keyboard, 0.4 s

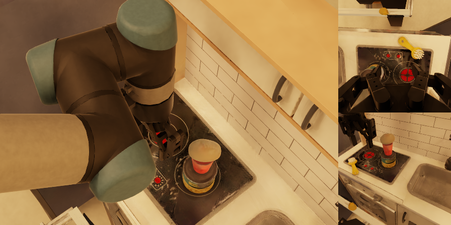R -33 704 358, -2 100 -9, -68 5 73, 66. Camera 814, 0 86 51, 100 0 0

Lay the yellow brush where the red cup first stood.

> a27 f23 w16 k5 q16 j5
